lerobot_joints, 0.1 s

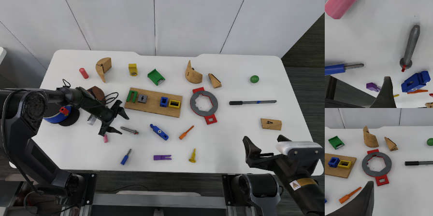R joints 2 0 -30 0 61 0, 113 -303 301, 87 5 -50, 5 -100 -3, 99. L joints -3 110 -45 -47 48 -34, 244 169 72, -17 -54 -83, 94 -35 4, 67. Camera -12 3 765, 44 -2 -90, 0 -100 2
{"right_j1.pos": 1.6, "right_j2.pos": 0.5, "right_j3.pos": -29.6, "right_j4.pos": -0.2, "right_j5.pos": 61.2, "right_j6.pos": -0.3, "right_grip.pos": 100, "left_j1.pos": -3.1, "left_j2.pos": 109.9, "left_j3.pos": -45.3, "left_j4.pos": -47.5, "left_j5.pos": 48.5, "left_j6.pos": -33.5, "left_grip.pos": 67}

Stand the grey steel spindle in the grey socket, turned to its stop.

{"right_j1.pos": 1.6, "right_j2.pos": 0.5, "right_j3.pos": -29.6, "right_j4.pos": -0.2, "right_j5.pos": 61.2, "right_j6.pos": -0.3, "right_grip.pos": 100, "left_j1.pos": -7.1, "left_j2.pos": 114.0, "left_j3.pos": -45.4, "left_j4.pos": -50.7, "left_j5.pos": 44.5, "left_j6.pos": -33.9, "left_grip.pos": 36}
